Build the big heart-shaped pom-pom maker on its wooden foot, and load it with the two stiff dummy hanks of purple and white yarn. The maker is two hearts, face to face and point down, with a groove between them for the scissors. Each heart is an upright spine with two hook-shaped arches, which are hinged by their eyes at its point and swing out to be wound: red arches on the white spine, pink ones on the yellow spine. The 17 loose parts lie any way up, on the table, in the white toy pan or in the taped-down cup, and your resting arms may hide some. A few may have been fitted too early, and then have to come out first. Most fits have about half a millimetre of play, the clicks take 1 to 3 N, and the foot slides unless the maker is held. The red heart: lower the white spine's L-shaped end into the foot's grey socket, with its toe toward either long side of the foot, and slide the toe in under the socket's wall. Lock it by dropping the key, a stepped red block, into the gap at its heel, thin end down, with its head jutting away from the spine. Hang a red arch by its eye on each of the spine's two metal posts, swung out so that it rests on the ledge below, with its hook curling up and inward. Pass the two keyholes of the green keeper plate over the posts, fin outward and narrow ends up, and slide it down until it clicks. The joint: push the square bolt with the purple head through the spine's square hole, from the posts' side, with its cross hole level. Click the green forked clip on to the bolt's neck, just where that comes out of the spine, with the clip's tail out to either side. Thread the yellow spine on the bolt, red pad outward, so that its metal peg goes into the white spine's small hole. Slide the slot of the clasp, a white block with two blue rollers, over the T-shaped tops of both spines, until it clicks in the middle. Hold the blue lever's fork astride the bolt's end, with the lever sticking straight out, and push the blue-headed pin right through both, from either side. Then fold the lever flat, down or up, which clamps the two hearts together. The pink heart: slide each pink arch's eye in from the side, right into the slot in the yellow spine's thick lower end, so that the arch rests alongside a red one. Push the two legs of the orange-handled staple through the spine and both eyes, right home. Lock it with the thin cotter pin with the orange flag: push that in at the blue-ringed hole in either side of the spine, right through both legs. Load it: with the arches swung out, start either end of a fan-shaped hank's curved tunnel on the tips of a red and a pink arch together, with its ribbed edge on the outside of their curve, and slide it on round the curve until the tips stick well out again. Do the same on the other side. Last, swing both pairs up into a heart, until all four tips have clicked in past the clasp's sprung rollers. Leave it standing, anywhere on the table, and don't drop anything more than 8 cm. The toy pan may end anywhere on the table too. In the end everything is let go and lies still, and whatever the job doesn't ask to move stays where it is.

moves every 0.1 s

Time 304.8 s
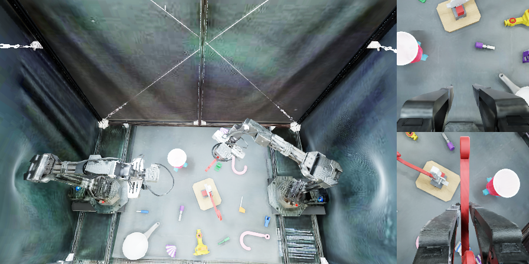C564 R524737330455583467424483563009 L454738304538592498502501600023

R509524498506480492492 L501501502
R508525499506480492492 L501501501
R508525499505480493492
R507527499504479493492 L501501502
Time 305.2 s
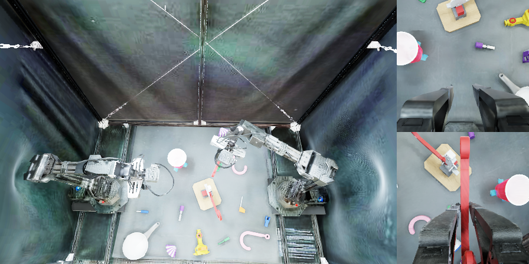C564 R528744330469589466409484539009 L454738304538592498502501600023

R506528499504479493492 L501501502
R505530500503479493492 L501501502
R505530500502479493492 L501501502
R504533501501479492492 L501502502
